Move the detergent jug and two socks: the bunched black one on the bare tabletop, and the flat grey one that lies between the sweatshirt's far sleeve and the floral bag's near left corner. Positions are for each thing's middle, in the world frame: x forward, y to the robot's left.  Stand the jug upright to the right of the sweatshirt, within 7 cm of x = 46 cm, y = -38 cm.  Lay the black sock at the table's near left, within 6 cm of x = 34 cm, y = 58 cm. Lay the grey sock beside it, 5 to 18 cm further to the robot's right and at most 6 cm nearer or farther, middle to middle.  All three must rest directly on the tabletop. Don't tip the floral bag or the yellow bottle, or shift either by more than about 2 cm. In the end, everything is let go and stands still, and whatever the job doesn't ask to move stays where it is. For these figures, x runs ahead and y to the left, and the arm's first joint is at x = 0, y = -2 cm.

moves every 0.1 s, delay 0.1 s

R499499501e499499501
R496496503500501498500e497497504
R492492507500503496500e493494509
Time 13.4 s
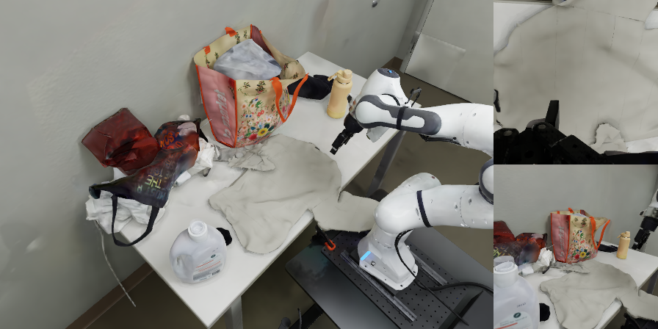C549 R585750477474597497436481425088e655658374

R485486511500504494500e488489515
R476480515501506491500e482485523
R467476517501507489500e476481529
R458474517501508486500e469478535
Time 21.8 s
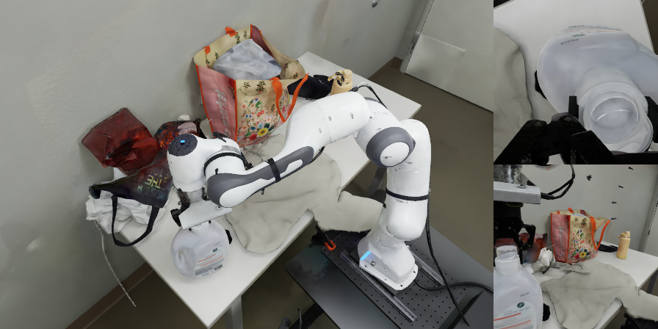C549 R463737390501600499408500460058e581658409

R541470536
R545483536
R547489536
R546490536
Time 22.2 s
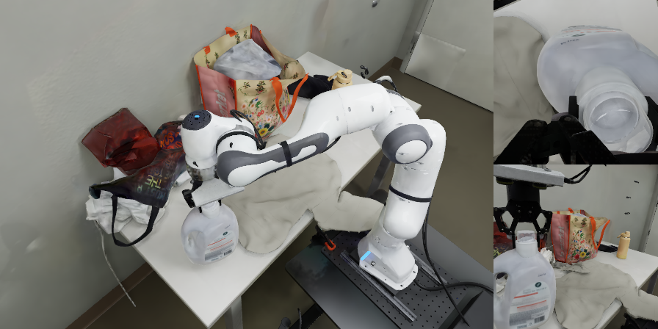C549 R472730400501600498408500460058e591653408

R544489537503500502490
R542488537503500503490
R541488536503500504490
R540488536503500504490
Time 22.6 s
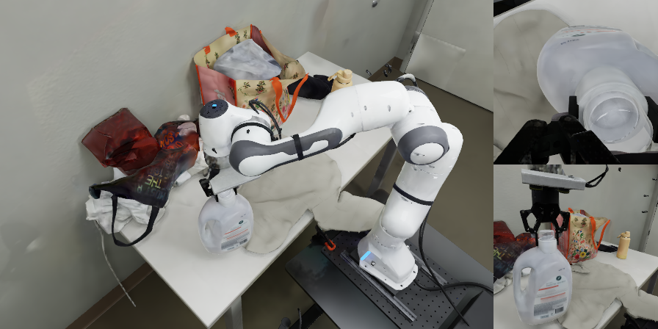C549 R484730410504600498409503460058e601649405

R540488536503500504490
R540488536502500504490
R540488536502500504490
R539488536502500504490
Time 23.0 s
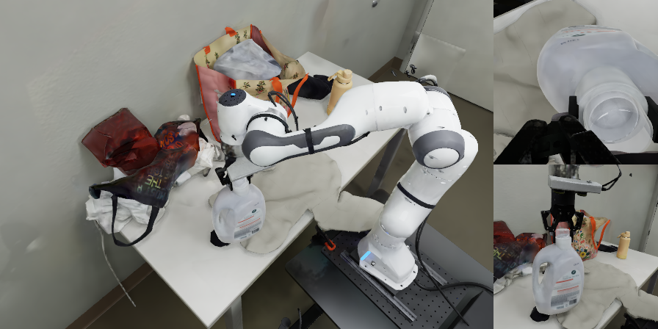C549 R495730421504600498409503460058e610647401

R538488535503500504490
R538489534503500504490
R538489534503500504490
R537489534502500504490
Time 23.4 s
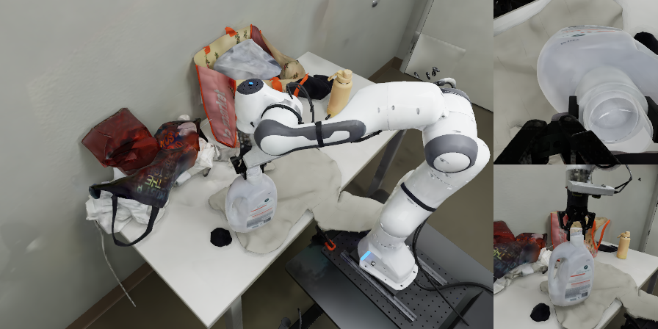C549 R506730432504600498408503460058e617646397

R537489534502500504490
R537488534502500504490
R536488534502500504490
R536488534503499504490
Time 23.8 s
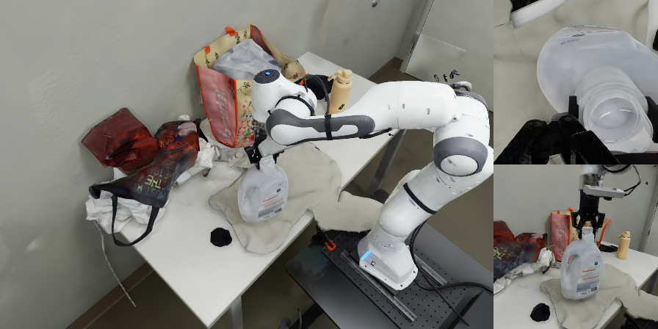C549 R516730442504600498408502460058e623646395

R536489534503499504490
R536489534503499503490
R536489535503500503490
R536489536504500503490
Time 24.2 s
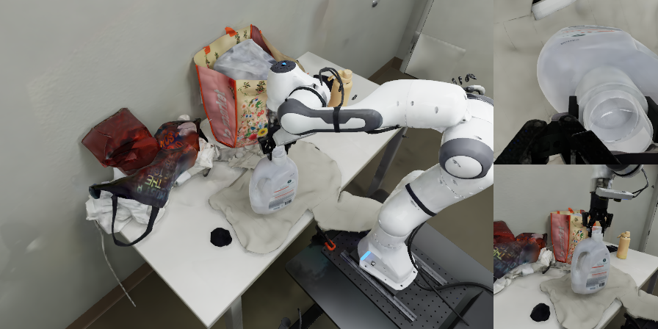C549 R527730452502600497408501460058e627647393

R537489537504499502490
R537489537505499502490
R538489538505499502490
R537489538505499501490
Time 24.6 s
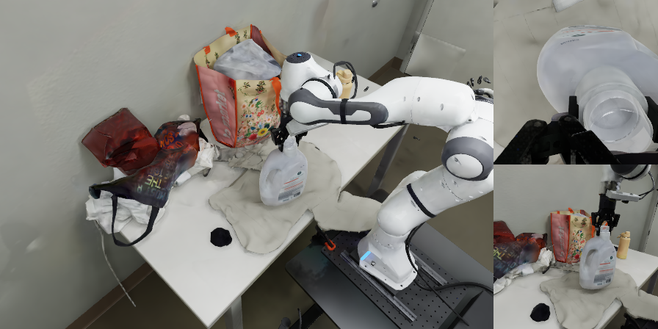C549 R537730462501600496408500460058e631647391

R537488538505499501490
R537488538505499501490
R537488538505499501490
R537489538505499501490
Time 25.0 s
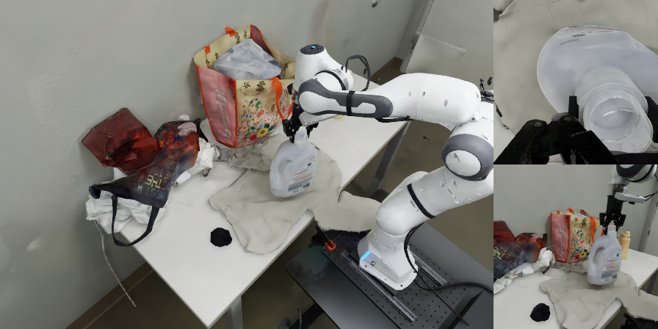C549 R548730472501600496408499460058e632647391

R538489538505499501490
R537489538505499501490
R537489539505499501490
R536488539505499500490
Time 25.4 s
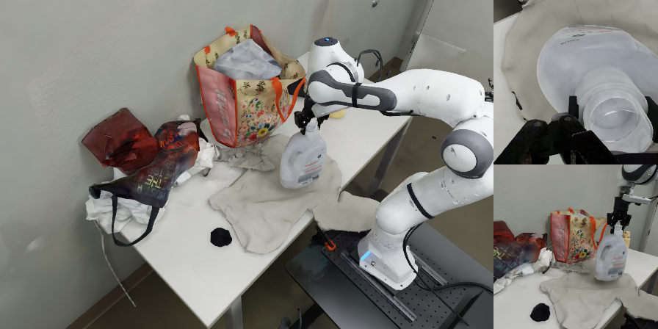C549 R558730482500600496408499460058e633647392

R535488539505499500490
R535488541504499500490
R534488543504499500490
R534487544504499499490
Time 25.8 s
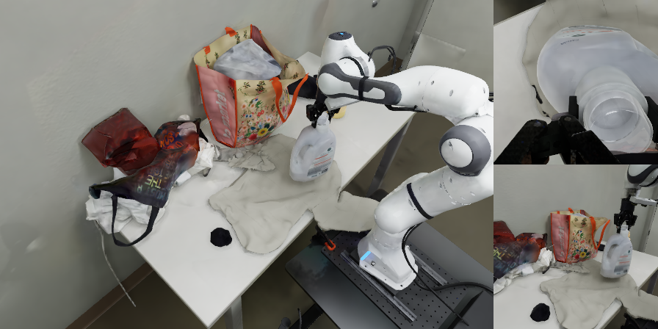C549 R570730491499600497408498460058e634647393

R533487546504499499490
R533487547504499498490
R533487548504499498490
R533487548504499498490
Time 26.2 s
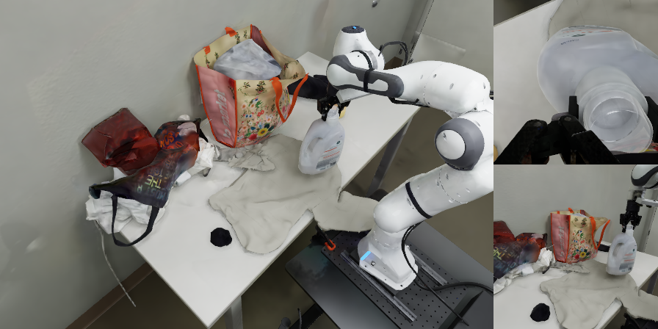C549 R580730501499600497408498460058e634647396

R534487549504499498490
R534487549504499498490
R535487549503499498490
R535487549503499498490
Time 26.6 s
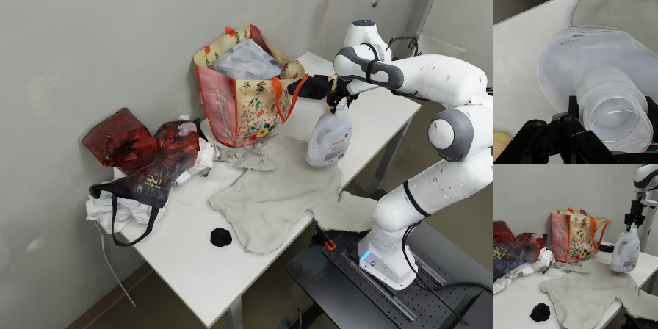C549 R590730511498600497408497460058e632647401

R535487548503499498490
R535487548503500498490
R534487548503500498490
R533487548503499498490
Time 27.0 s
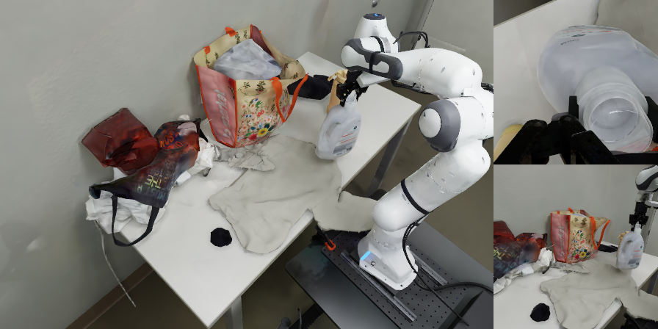C549 R601730522499600498408498460058e629647407

R532487548503499498490
R532487548
R532487548
R532491548
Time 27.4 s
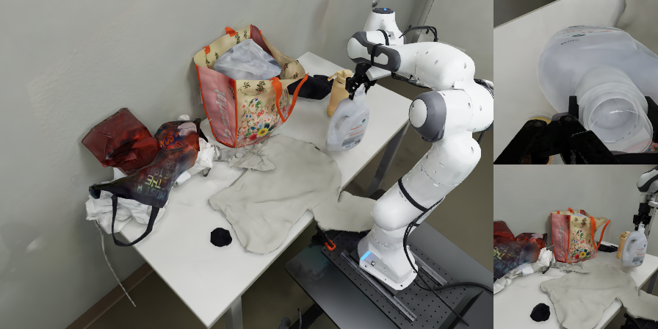C549 R612730532500600498408499460057e627647414

R532496547
R528498543
R522508537
R515514532
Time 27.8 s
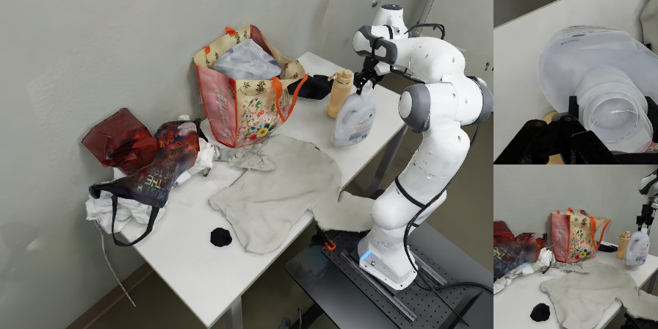C549 R622732541500600498408499460057e624649423

R510517526
R506509520
R503506516
R501503513
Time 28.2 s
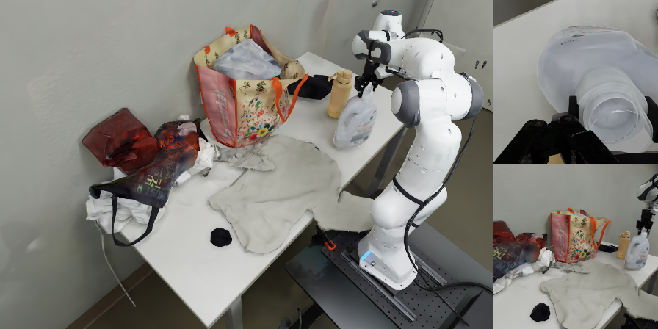C549 R625740546500600497408499460057e621651429

R501502511503500500490
R501502510503500500490
R501499508
R501499507503499500490
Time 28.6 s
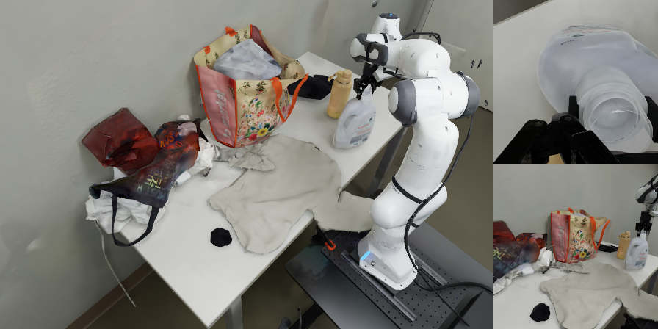C549 R625744547501600497408500461057e621652431

R500499507503499501490
R500500506503499501490
R500502506503499500490
R499504506
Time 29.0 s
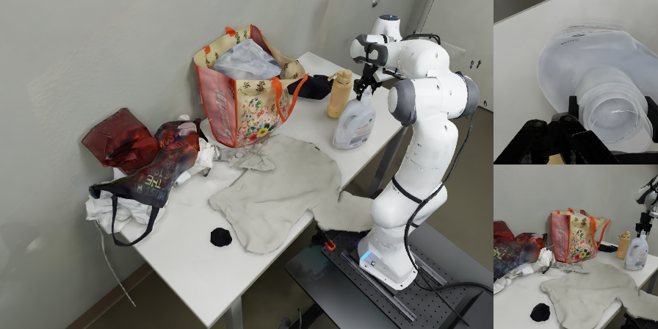C549 R626745548500600498408499460057e621652432

R499504506
R499504506
R499504506
R499504506
R499504505
R499504503
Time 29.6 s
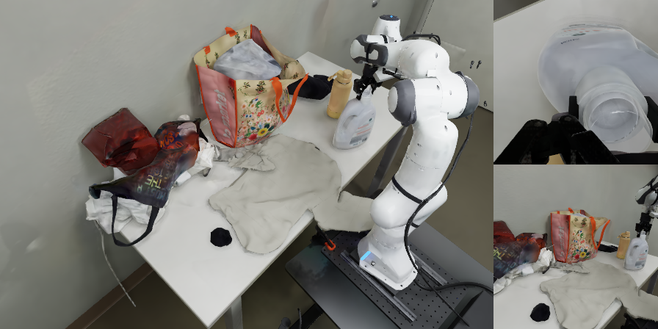C549 R626745549500600499408500460057e621652432

R499504501
R499504500
R499504500
R499504500
R499504499
R499504499
R499504499
R499504499
R500504499
R500504499500500500531
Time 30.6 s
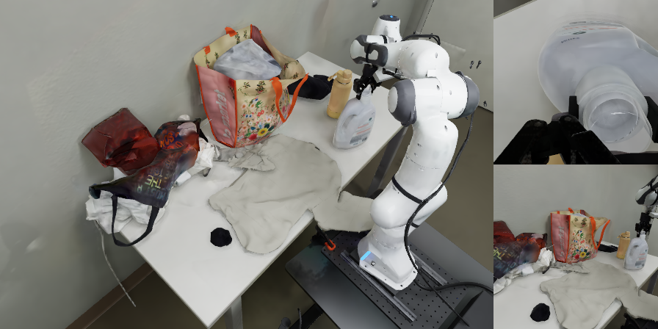C549 R625745549500600500408500460057e621652432

R500504499500500500531
R500504499500500500531
R499503498499500500524
R499481498499500500515
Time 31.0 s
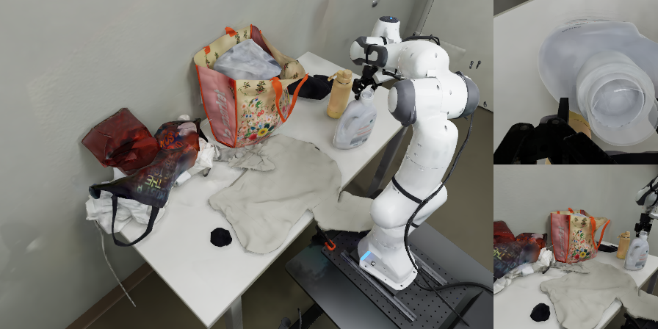C549 R626746549500600501408501460077e621652432

R499459499499500500506
R494439496
R489426489
R478439480498498499500
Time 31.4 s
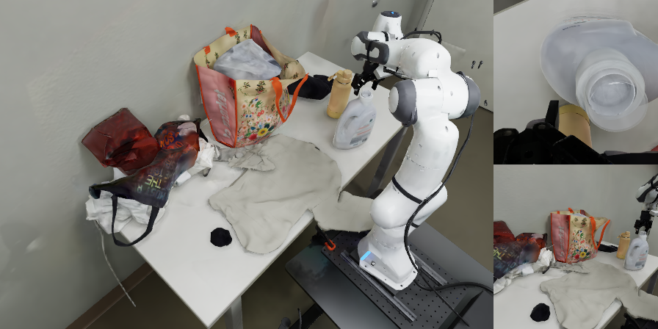C549 R625739550499600502409500459088e621651430

R470458472498496498500
R467476468498496498500
R465490465497496497500
R466498462497496497500
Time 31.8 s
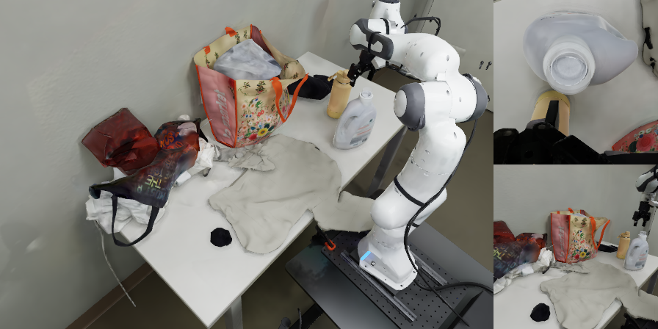C549 R615727546498600503411499454088e622649425

R467500461497496497500
R467501461498496498500
R467500462499496498500
R469500463500497498500
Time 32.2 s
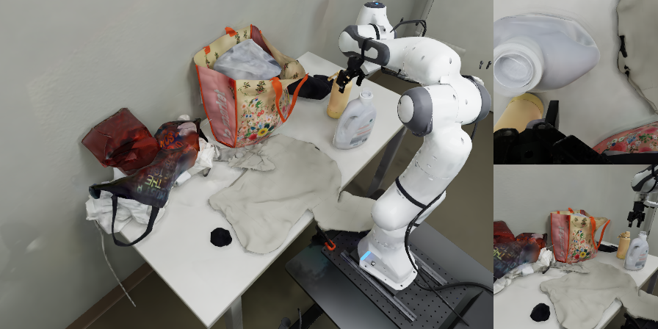C549 R602729538498600500415499448088e622648420

R468500465501497498500
R468500466501497498500
R468500467501496498500
R468501467501496498500
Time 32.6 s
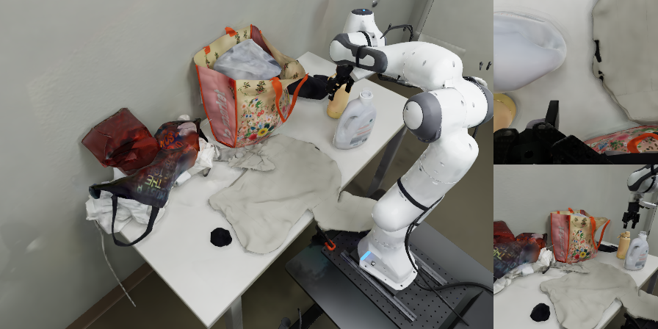C549 R590731529498600499418498443088e623647415

R468501468502496498500
R469501469502497498500
R470501469502497498500
R470501469502497498500
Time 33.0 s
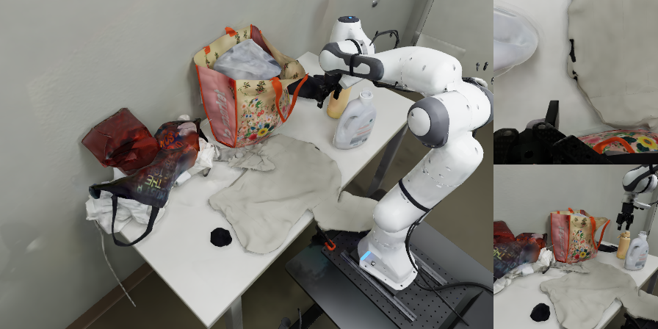C549 R578733521498600499422498438088e624647411

R471501469502497498500
R470502469502496498500
R470503469502496498500
R471504469502496498500
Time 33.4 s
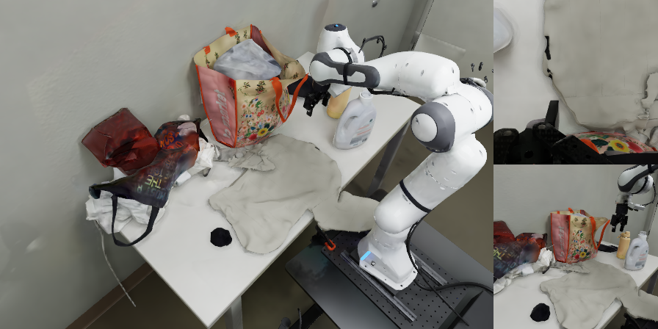C549 R567735512498600499426498433088e624646409

R472505469501497498500
R472505468501497498500
R472505469501497499500
R472506468502497499500
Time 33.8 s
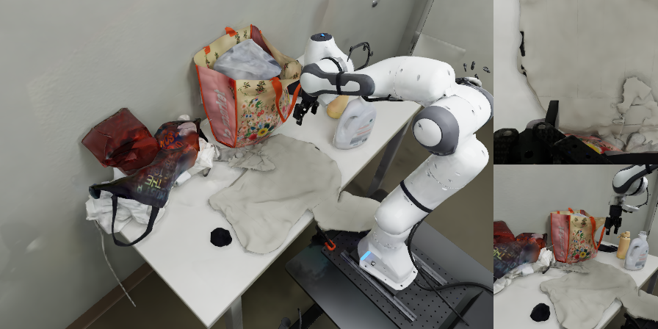C549 R556739504500600499430499428088e623646407

R472507467501497499500
R473507467501497500500
R473508466501497500500
R473509465501497500500
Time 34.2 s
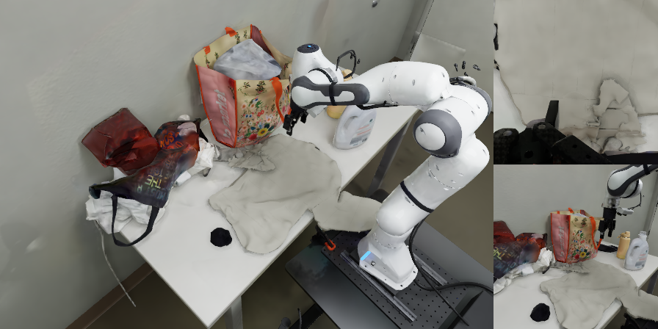C549 R546743495500600500435500424088e622646406

R473510465501497500500
R473511465500497500500
R473512465500497500500
R474512467500497500500
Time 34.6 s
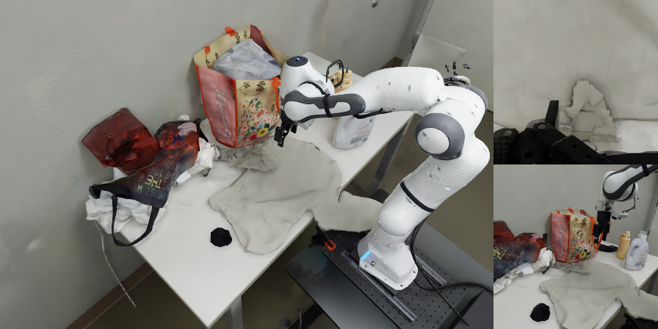C549 R537747484500600500440500420088e621646406

R473514467500497500500
R472515467500497500500
R472516468500497500500
R471516468500497500500
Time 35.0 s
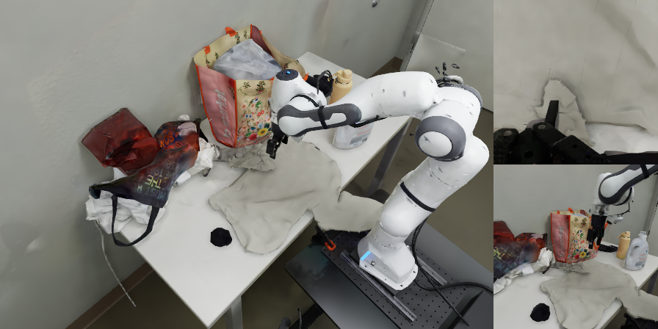C549 R528752474500600501445500416088e619646405

R471516468499497499500
R471516468499497499500
R470516468499497499500
R469516468500497500500
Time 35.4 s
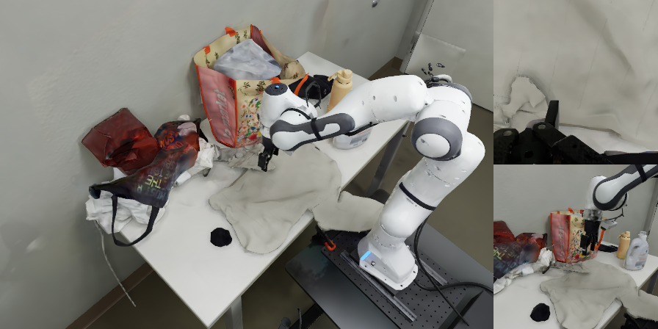C549 R520758464500600500451500413088e615647406

R469515469500497500500
R469515469500497500500
R469516469500497499500
R469515470500497499500
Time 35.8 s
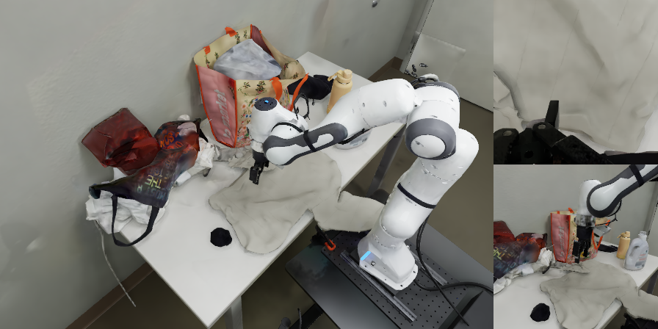C549 R511764454499600500456500410088e610647408

R467515470500497499500
R465514471500497499500
R465514473500497499500
R464514473501496498500
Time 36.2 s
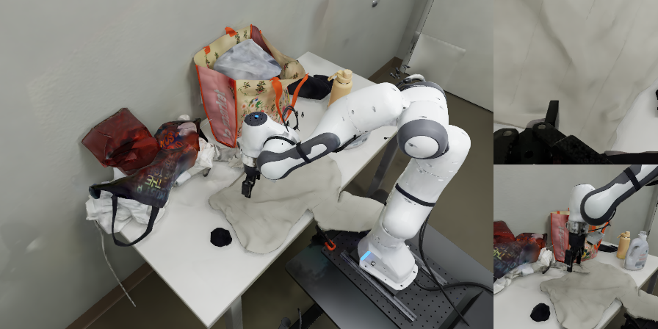C549 R503770443499600499461499408088e604649409

R464515473501496498500
R463515473501496498500
R463517473501496499500
R463518474501496499500
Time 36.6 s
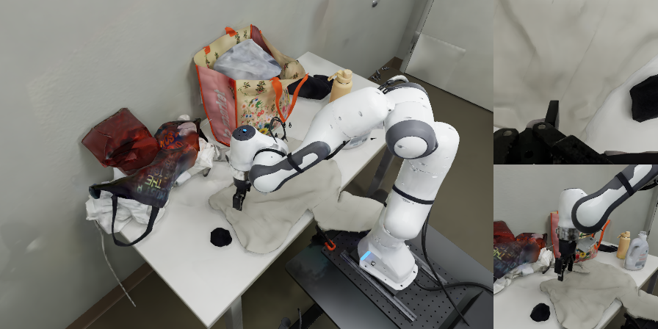C549 R495775433499600499467499406088e597651411

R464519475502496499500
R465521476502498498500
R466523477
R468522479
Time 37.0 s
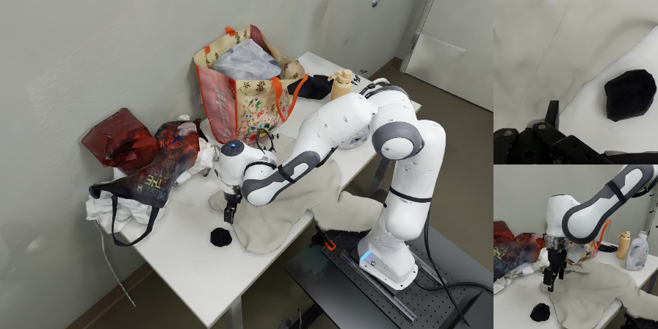C549 R487782424499600499472499404088e589654413

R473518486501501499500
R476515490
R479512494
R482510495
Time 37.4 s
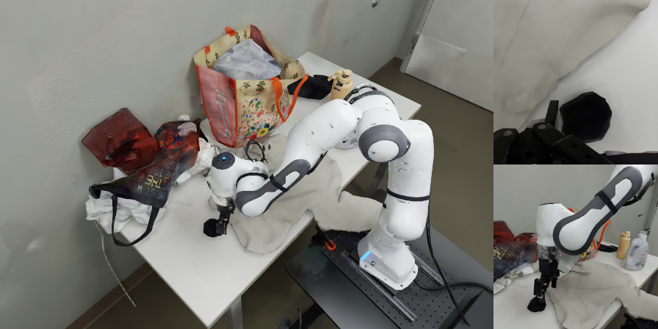C549 R481788418499600498473498404088e582658414

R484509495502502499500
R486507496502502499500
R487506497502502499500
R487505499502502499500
